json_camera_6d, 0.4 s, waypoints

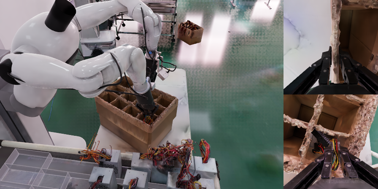R 46 117 1051, 20 61 77, 94 9 -32, 8. L 51 -28 1254, 0 76 65, -60 52 -61, 13. Camera 1029, 0 -77 -64
{"right": {"position": [0.046, 0.117, 1.051], "rotation": [0.267, -0.786, 0.557, 0.942, 0.091, -0.322], "gripper": 0.008}, "left": {"position": [0.051, -0.028, 1.254], "rotation": [0.797, 0.392, -0.459, -0.604, 0.517, -0.606], "gripper": 0.013}}

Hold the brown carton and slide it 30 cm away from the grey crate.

{"right": {"position": [0.046, 0.071, 1.013], "rotation": [0.270, -0.784, 0.558, 0.938, 0.082, -0.337], "gripper": 0.000}, "left": {"position": [0.051, -0.028, 1.253], "rotation": [0.797, 0.391, -0.460, -0.604, 0.518, -0.606], "gripper": 0.000}}
